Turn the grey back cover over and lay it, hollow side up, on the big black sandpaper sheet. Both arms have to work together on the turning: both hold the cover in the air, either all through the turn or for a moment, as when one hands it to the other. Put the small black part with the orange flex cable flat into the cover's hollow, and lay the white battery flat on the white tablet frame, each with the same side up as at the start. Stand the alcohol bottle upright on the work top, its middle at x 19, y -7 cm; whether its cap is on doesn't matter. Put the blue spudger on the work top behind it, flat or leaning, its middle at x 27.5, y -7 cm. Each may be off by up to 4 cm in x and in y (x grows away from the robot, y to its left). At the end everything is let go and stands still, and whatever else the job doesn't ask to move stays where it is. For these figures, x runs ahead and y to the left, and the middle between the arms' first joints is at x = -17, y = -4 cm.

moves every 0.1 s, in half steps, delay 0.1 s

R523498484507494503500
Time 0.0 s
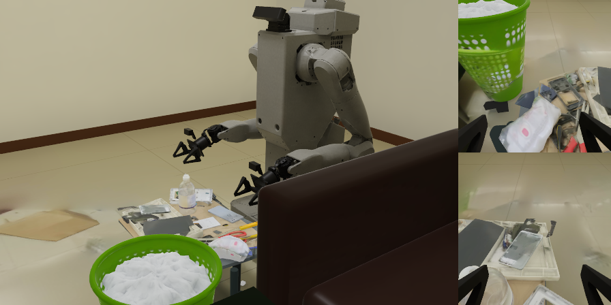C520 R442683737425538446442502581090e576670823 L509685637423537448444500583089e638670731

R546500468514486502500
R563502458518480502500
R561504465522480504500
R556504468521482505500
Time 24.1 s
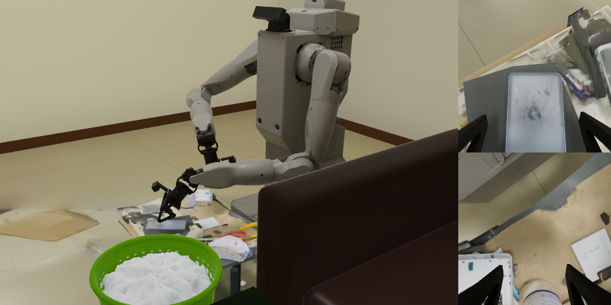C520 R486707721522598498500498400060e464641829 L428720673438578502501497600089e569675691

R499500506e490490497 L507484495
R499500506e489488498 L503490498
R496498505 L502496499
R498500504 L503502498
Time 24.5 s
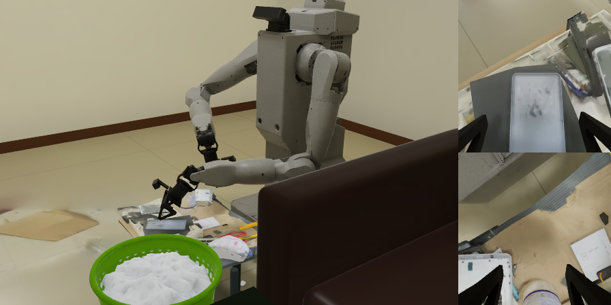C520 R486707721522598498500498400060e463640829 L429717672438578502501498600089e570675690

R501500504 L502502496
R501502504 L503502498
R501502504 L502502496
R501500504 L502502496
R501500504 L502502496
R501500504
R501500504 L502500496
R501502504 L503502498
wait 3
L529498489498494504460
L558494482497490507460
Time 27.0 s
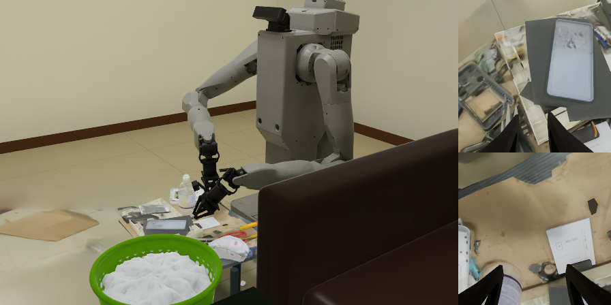C520 R479715707504600499521499402060e460643813 L465714660429569488482500598027e607680700

R497510461496486508500 L555512488500494500500
R487514460496484512500 L559506486501492502500
R477518457498482514500 L568500482501492504500
R488510465497486510500 L555508488
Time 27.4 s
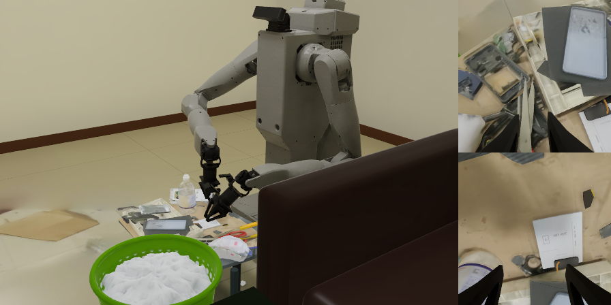C520 R477718700496600498531499405060e459644806 L477715656429568484477499597027e618679702

R488508465497486510500 L555512488500496500500
R482514464496484512500 L561508482500492500500
R480518460498482514500 L569504476500492503500
R490510468497488510500 L554510489
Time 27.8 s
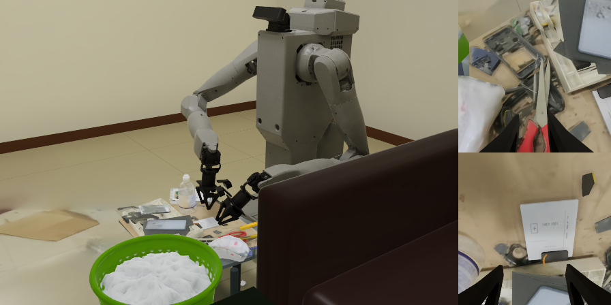C520 R474721694488599495541500409060e459644800 L489717652429568480473500596027e627677705

R491516470497490510500 L555516491500496497500
R484530470498486511500 L559512483502494499500
R481540469498484511500 L566508479502492499500
R490526475497490507500 L552512488
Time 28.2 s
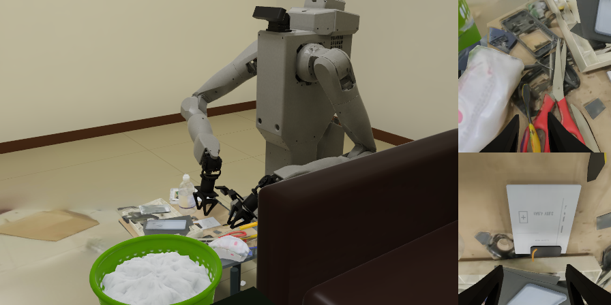C520 R471726688481598492549502413060e459645796 L500719648431568477468500595027e636674707

R495518486 L549516493503496498500e539484497
R498518494 L548512488502496499500e539484497
R502520496 L550510484
R502520499 L546512485499496498500
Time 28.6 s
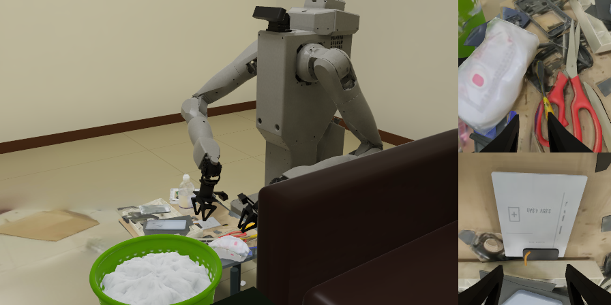C520 R469730686479597490551502414060e460646793 L510722646433570476465499594027e643671708

R503516498e514514500 L534510493500496497500
R506510498e513514501 L516502499
R510508500 L510500498
R506502498 L513500494
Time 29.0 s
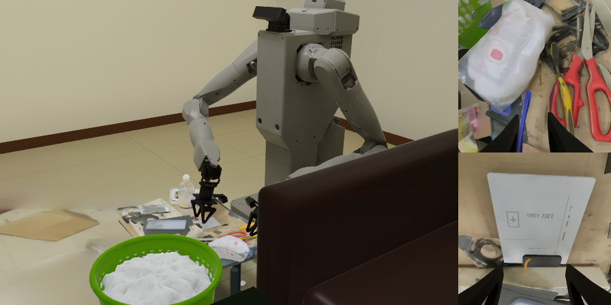C520 R469732686479597490551503414060e462647793 L517724644435571475464500593027e647669709

R503500498 L514502492
L515504497502498499500
L513504498
L512502496
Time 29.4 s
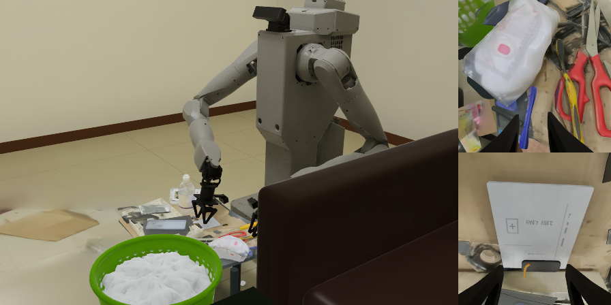C520 R470733686479597490552503414060e462648793 L519725643435571474463500593027e649668709

L512500496
L507500500
hold
hold
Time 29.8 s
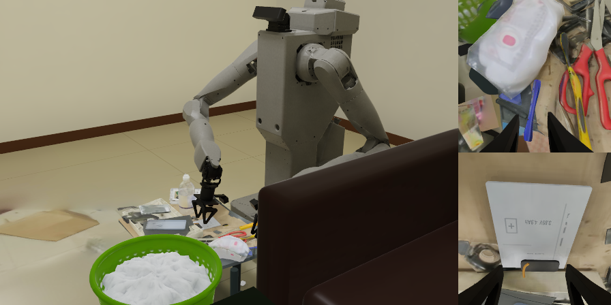C520 R470733686479597490552503414060e462648793 L522726643436572474462500593027e650668709

L497496500
L497496500
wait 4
R497506495501498502495
R494510492501496502495
R493512490
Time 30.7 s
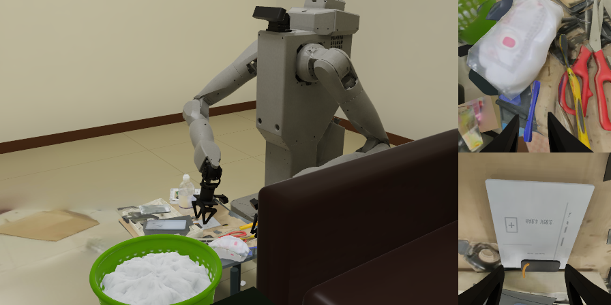C520 R469733685479597491552503415057e462648792 L521725643435572474462500593027e650668709

R495504493
R494506495501498502500
R494508495
R494510492501496502500
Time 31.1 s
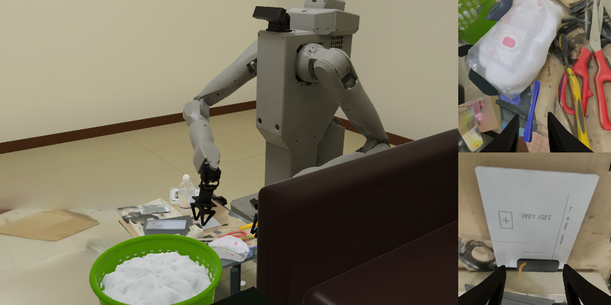C520 R468735684479597491553504415055e463648791 L521725643435572474462500593027e650668709

R499506496
hold
hold
hold
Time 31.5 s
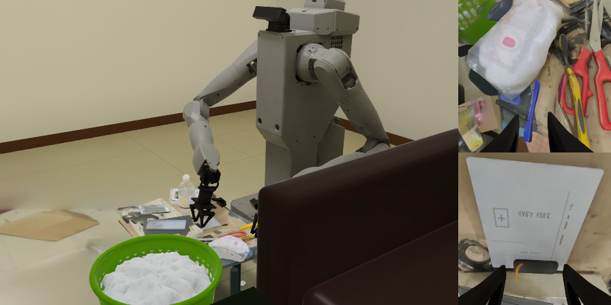C520 R467735683478597491554504416055e463648790 L521725643435572474462500593027e650668709

R497506500
R496510498
R496514498
R498512497
R500508497
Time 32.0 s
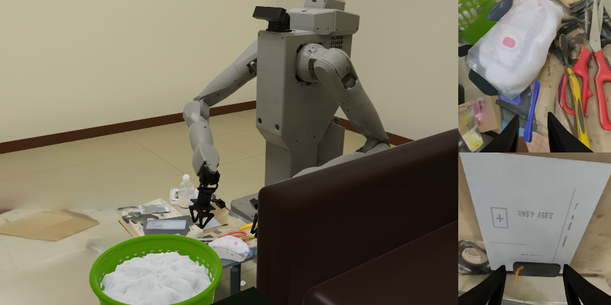C520 R466737682478597491554504416055e463648789 L521725643435572474462500593027e650668709

R499506498
R498506501500500500479
R500506503500500500479
R503506500499500498490
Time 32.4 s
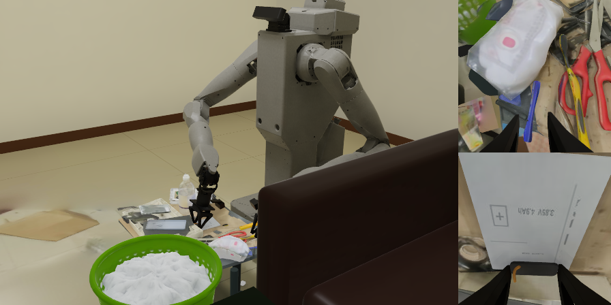C520 R466737682477597491554505416044e463648788 L521725643435572474462500593027e650668709

R501504502499500498492
R501504502499500498492
R501504502500500500492
R508482504
R511460509
R514452510
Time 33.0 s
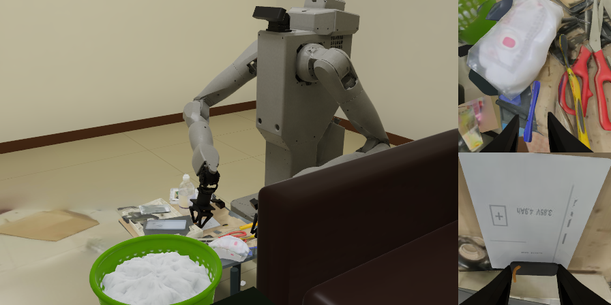C520 R467735682478597490555504417043e463648789 L521725643435572474462500593027e650668709

R508456511e495496521
R494472509e499500516
R495492506
R499502506
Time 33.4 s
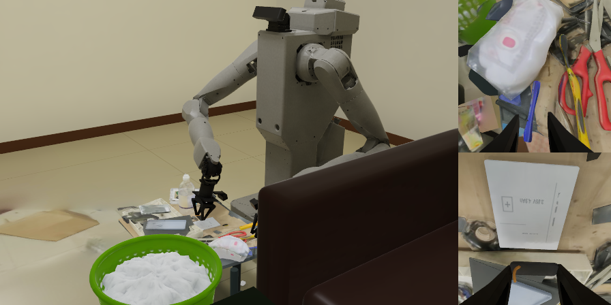C520 R469727682478597489555503417043e462647791 L521725643435572474462500593027e650668709

R500506507
R500504507
R499504506
R499504506
R499504506
R499504506
R499504506
R499504506
R501502504
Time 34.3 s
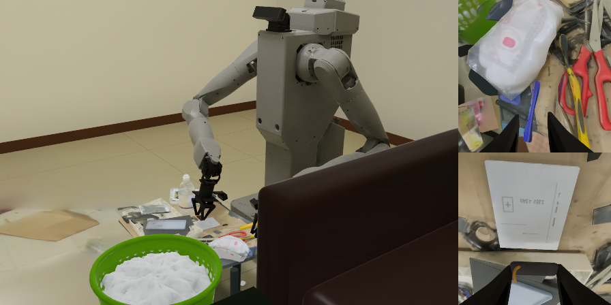C520 R469727682478597489555504417043e462647791 L521725643435572474462500593027e650668709

hold
hold
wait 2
R482486488502492499490
R464472476503482500490
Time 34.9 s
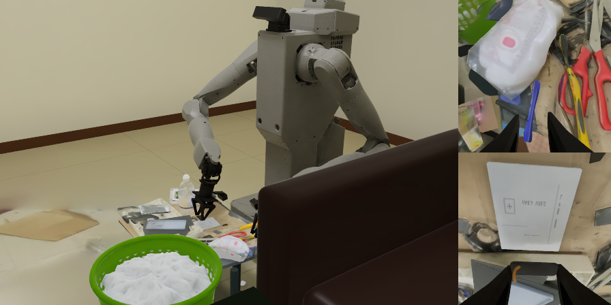C520 R469728683478597490556504417043e461646791 L521725643435572474462500593027e650668709

R443466467501476502490
R424458458498474501490
R429464464498476501490
R427478476497478500490
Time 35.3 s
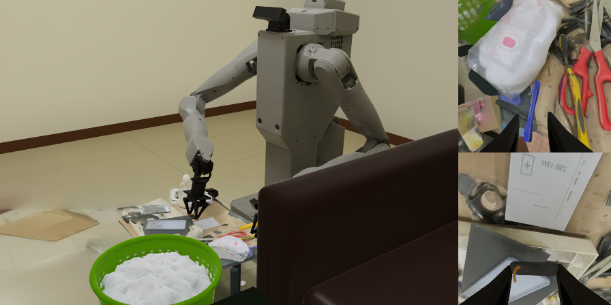C520 R460723678481598488569504428043e457641789 L521725643435572474462500593027e650668709

R424490482496476498490
R425498491497478500490
R423510498497480500490
R425516494496480498490
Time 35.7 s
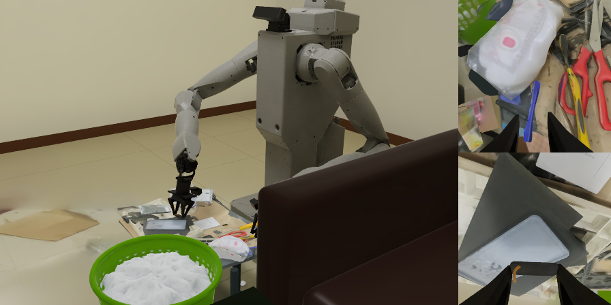C520 R447722674486597482581501441043e453635787 L521725643435572474462500593027e650668709

R450510498499488498490
R469512495
R489522488497496500490
R496526488
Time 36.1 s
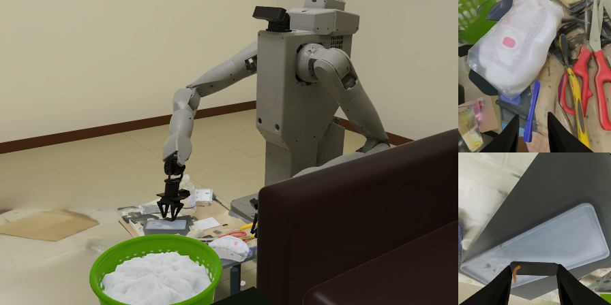C520 R437726675488597480585499447043e451633787 L521725643435572474462500593027e650668709

R503524493
R507512493
R504504492
R504498492500500500514
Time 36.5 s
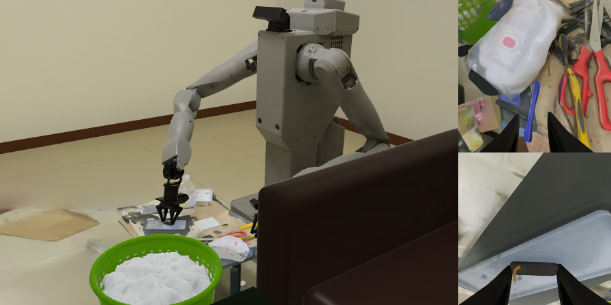C520 R436730674488597480585499448043e452634785 L521725643435572474462500593027e650668709

R503496493500500500510
R504496492500500500507
R503496490
R503496490
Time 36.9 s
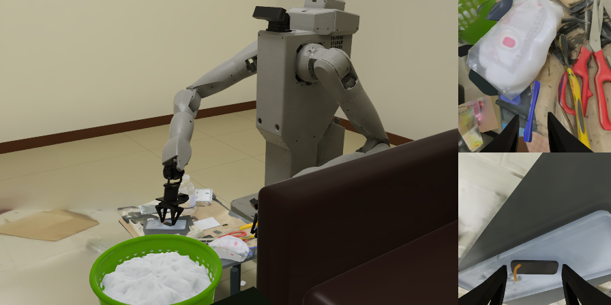C520 R436730674488597480585500448053e452634785 L521725643435572474462500593027e650668709

R504498492
R505478494
R508458497
R510452498
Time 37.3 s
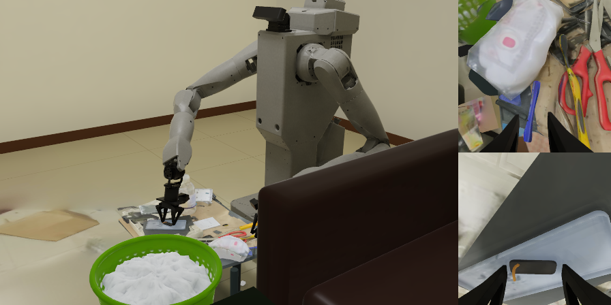C520 R438729674488597481585500448053e452634785 L521725643435572474462500593027e650668709

R499452498
R490468500
R492484499e490484502
R499496498e493488497
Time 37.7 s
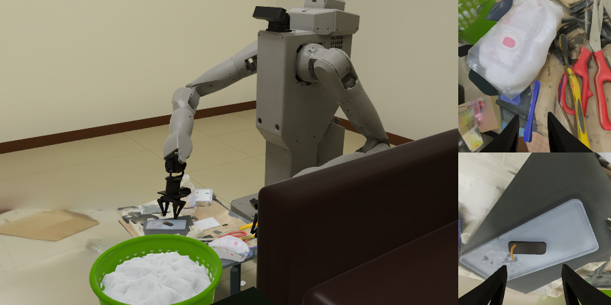C520 R438722674489597480585499448053e450632787 L521725643435572474462500593027e650668709

R500496497
R500494493
R500494493
R500494493
R500494493
R500494493
R499496496
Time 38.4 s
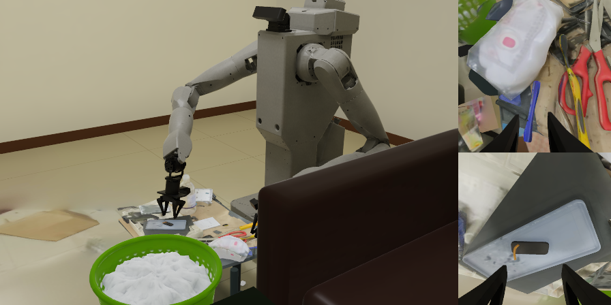C520 R438722675488597481585500448053e449631787 L521725643435572474462500593027e650668709

hold
hold
hold
R527498503503508498538
R551498506507516495538
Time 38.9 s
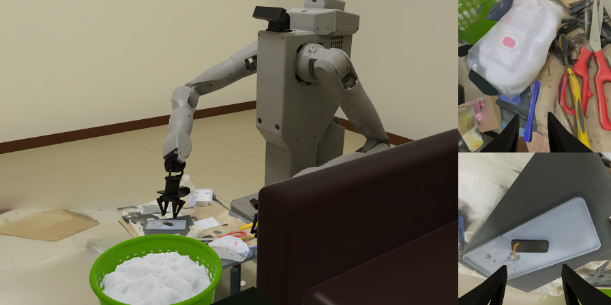C520 R438722675488597481585500447059e450631787 L521725643435572474462500593027e650668709

R573498507507520493524
R585510514509522491505
R581514514510518493500
R576516518510518493500
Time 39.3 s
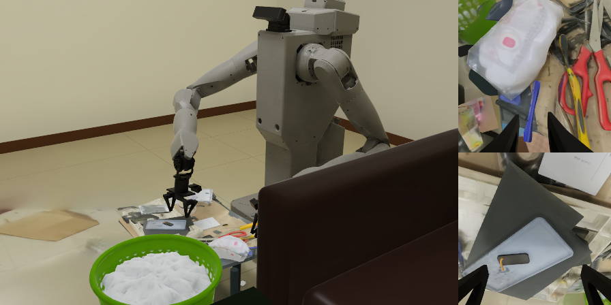C520 R449721677489599488575501434089e452634787 L521725643435572474462500593027e650668709

R574516522510522493500
R565514520507522493500
R559520522507518493500
R552522525505516494500
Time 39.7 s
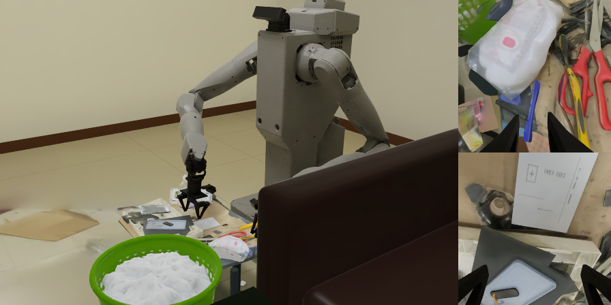C520 R462724681492600496564502424089e456639787 L521725643435572474462500593027e650668709

R542520522505514497500
R534516520505512497500
R526512516505510497500
R520510511503508498500
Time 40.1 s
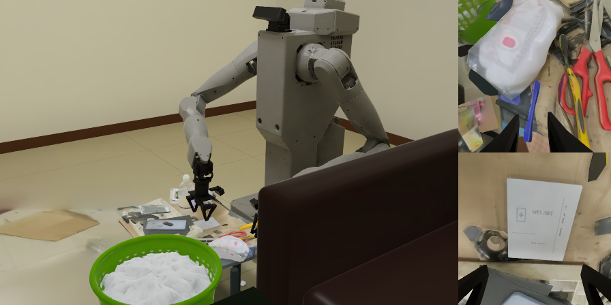C520 R470727686495600500556503418089e458643789 L521725643435572474462500593027e650668709

R516508509
R516508509500504497500
R516508509500504497500
R512508511503506498500
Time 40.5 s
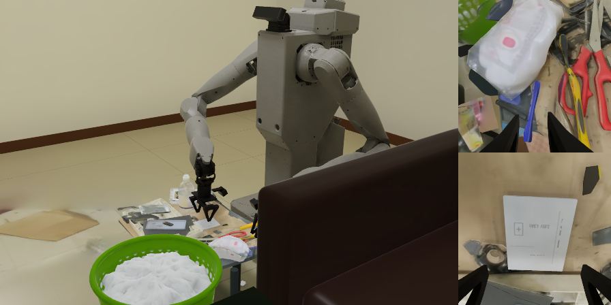C520 R472729687496600501553503415089e459644790 L521725643435572474462500593027e650668709

R512508511
R510506508
R505502504
hold
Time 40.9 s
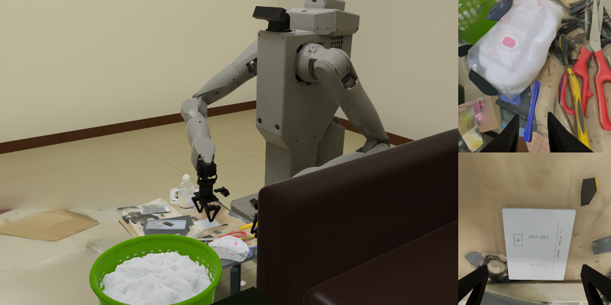C520 R474730688497600502551504414089e460645790 L521725643435572474462500593027e650668709

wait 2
L493510497502506499500
L484520494502512496500
R502510499500502500500 L479528488499514496500
R500516500 L479526488500512497500
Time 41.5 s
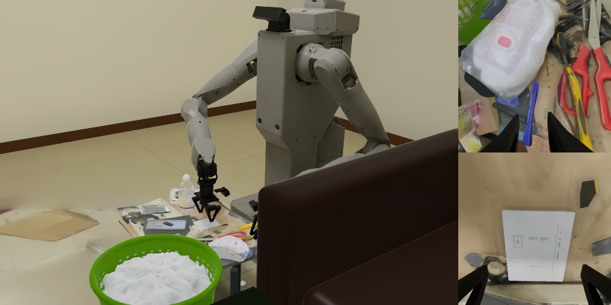C520 R475730689497600503551504414089e460645790 L520728642435573478467499594027e649668706

R501518502 L483522493500510497500
R502516499 L488518494500508497500
R502510496 L490514497499506498500
R502510496 L493512497
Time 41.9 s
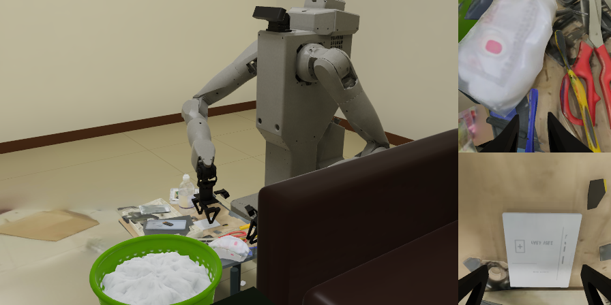C520 R474732689497600503550504414089e461646790 L517731641434574483473498596027e647669699

R502512499 L494516499
R503516500501502502500 L496518501502502499500
R504518499 L497518500
R506514498 L496512501
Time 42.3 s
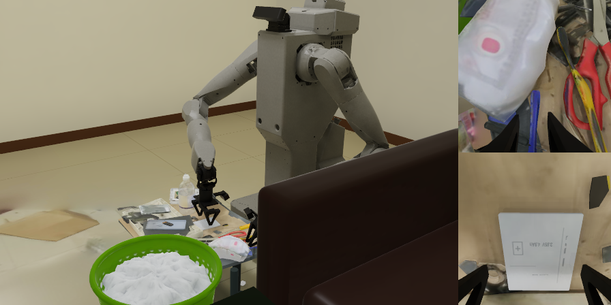C520 R474734689496600503549504413089e462647790 L516734640435574484474498597027e646669698

R504506499 L497508502
L498504501
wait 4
R500510497499498498500 L500512503
R501518494 L500520503
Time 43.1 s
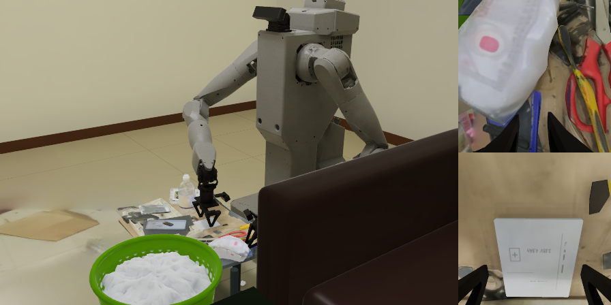C520 R475736689497600503549504413089e462648789 L516735640434574484474498597027e645670697

R499520496 L501524502
R505520497 L501522502
R508512497500498497477 L501514502499500498472
R506508498499498498477 L503510500499500498472
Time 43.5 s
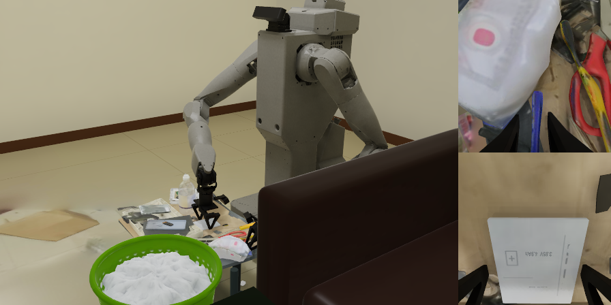C520 R474738688497600502550503413084e463648788 L515738640434573484475499597020e645670697

R503508505502498499488 L503508505500500497486
R502506506502498499493 L502506506502500499492
R505506507502500499493 L502506506502500499492
R503506508503500500493 L502506506502500499492
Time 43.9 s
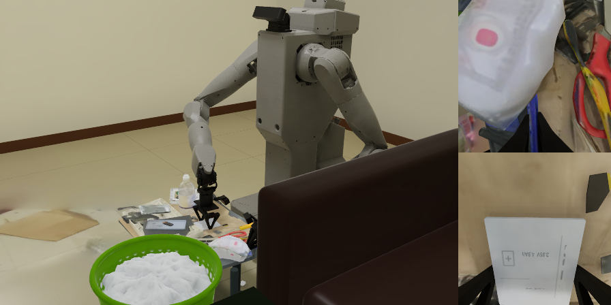C520 R474738686497600501550502414074e463648788 L515738639434573483475500597008e644670697

R503484505 L507486507
R505462507 L513464508
R502452503 L514452510
R496454501 L514454502
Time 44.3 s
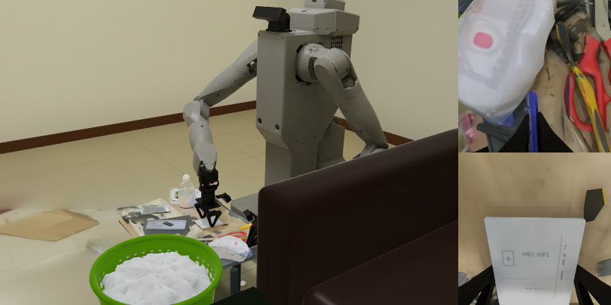C520 R477736688498600503551504414074e463648789 L516734641434574484475499597008e646670697

R488468496 L510476500
R488484496 L506492501
R496496501 L502500503
L502502503
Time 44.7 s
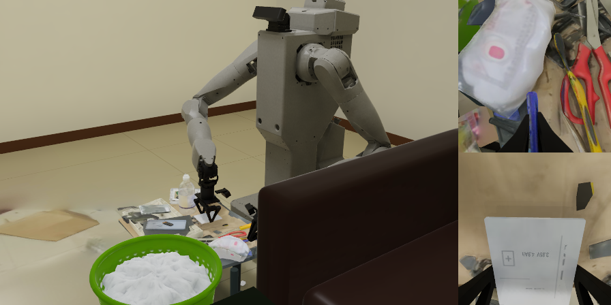C520 R476731688497600502551503414074e461646790 L517729641434573483475500597008e648668697

hold
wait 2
R512492524500508500490 L485494520500506503492
R524482549500514503490 L466486538500512507492
R530480567500516503490 L452480553500516510492
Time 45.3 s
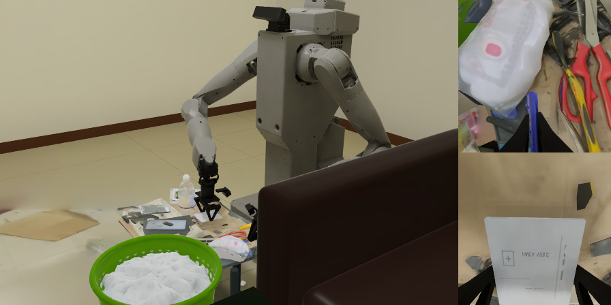C520 R476729690496600502548503412074e461646792 L517730643434573485477498597008e648668697

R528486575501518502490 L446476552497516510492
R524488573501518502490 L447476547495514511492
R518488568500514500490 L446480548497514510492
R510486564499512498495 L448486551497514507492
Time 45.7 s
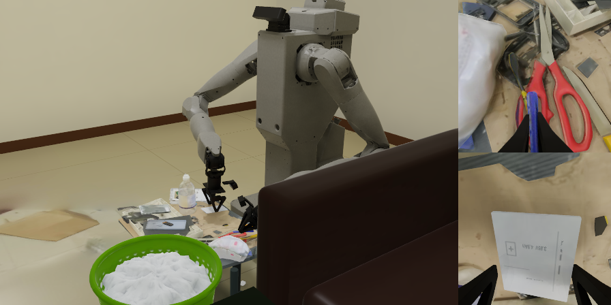C520 R482725703496600503537504407066e461645805 L507727654428569492487498599008e646669697

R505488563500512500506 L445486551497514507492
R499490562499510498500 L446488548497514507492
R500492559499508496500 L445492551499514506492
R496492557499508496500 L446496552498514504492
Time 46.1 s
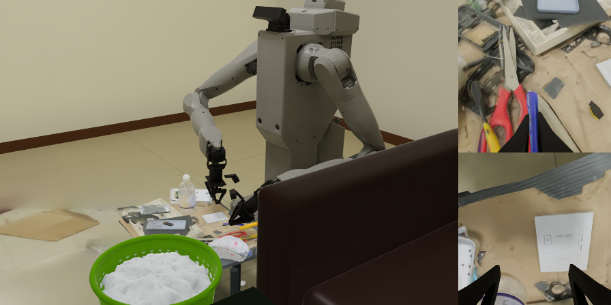C520 R484723715497600502530503405066e461643816 L497725666425567499498499600008e641671696

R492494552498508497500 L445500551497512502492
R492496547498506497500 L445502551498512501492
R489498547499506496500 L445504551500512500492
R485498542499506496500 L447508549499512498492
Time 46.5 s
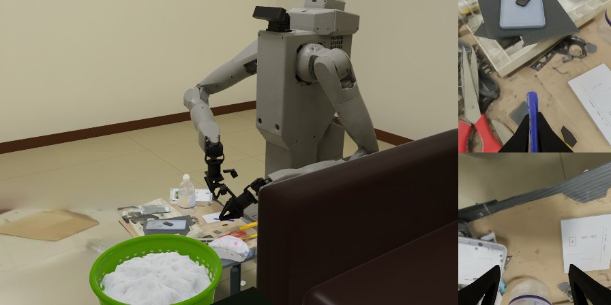C520 R482721724500600501525501403066e461639826 L488726677425566506507499600008e634674695

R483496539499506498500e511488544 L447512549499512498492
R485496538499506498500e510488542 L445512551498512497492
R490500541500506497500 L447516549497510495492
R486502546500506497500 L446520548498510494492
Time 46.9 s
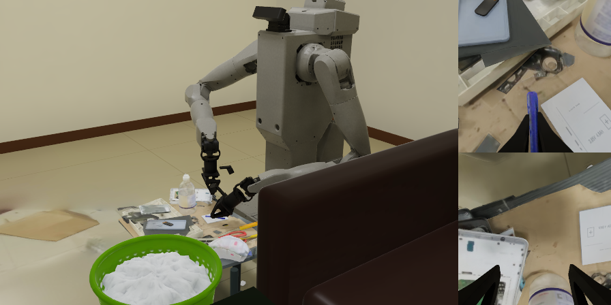C520 R478720731501600500520499402066e462636834 L478729688428568512516499599008e625677695

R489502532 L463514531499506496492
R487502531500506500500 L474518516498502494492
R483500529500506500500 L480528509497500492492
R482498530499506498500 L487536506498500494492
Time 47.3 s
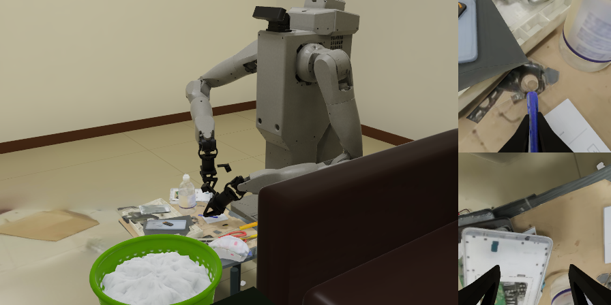C520 R476720738502600500516500401066e463632841 L472733695431571515519499598008e617679696

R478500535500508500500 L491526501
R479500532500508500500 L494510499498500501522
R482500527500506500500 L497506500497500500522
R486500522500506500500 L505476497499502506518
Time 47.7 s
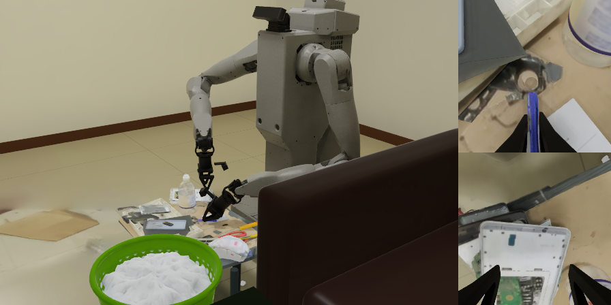C520 R472720744503600500512499401066e463629846 L471737695433573514519499598019e615679696

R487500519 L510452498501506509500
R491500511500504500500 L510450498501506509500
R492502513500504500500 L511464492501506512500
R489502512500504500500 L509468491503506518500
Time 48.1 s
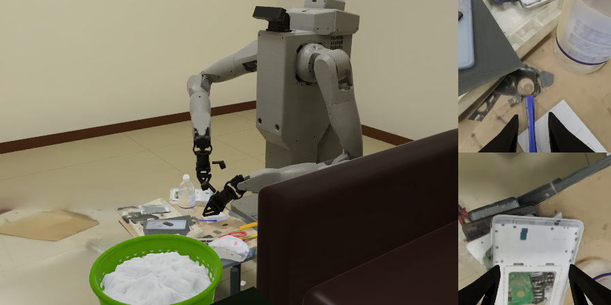C520 R470720747502600500508500400066e463627848 L472729696429569517523499597029e618678694

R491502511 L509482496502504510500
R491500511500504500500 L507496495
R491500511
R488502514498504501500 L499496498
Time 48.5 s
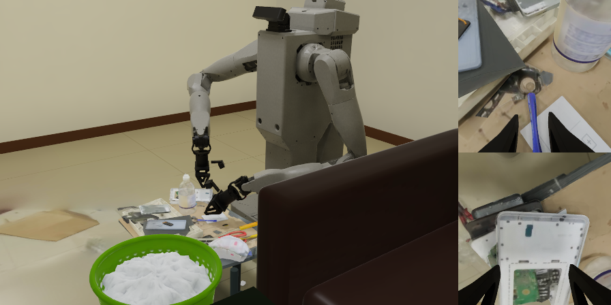C520 R468719749502600500506499400066e464626850 L474727695426565519525499597029e621677692

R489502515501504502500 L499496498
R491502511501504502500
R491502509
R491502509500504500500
